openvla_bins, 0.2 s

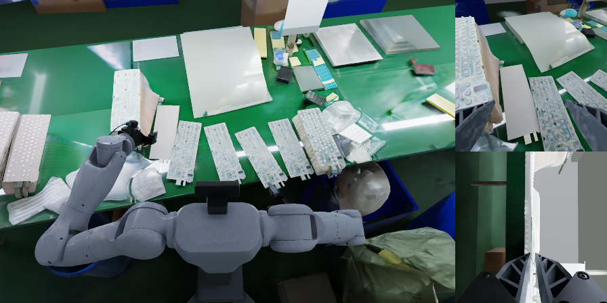R 201 160 1316, -42 -79 45, 2 -51 -86, 5. L -331 -80 1125, 21 -35 91, 97 21 -14, 83. Camera 1216, 2 -51 -86

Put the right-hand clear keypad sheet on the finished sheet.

128 124 119 128 128 128 0 128 128 128 128 128 128 255
